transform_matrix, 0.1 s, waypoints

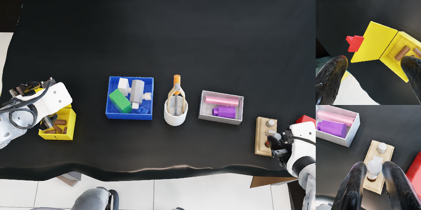R 337 -293 87, 68 30 -67, 39 -92 -1, 16. L 279 254 139, 57 16 -81, -60 -59 -54, 62. Camera 91 -61 740, 37 9 -92, 24 -97 0
right matrix: 0.618 0.388 0.684 0.337 0.250 -0.922 0.297 -0.293 0.746 -0.013 -0.666 0.087; gripper: 0.016
left matrix: 0.567 -0.599 0.566 0.279 -0.789 -0.592 0.164 0.254 0.237 -0.539 -0.808 0.139; gripper: 0.062

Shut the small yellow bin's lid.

right matrix: 0.619 0.384 0.685 0.336 0.250 -0.923 0.291 -0.294 0.745 -0.009 -0.667 0.087; gripper: 0.001
left matrix: 0.583 -0.582 0.567 0.280 -0.778 -0.601 0.183 0.261 0.235 -0.548 -0.803 0.140; gripper: 0.063
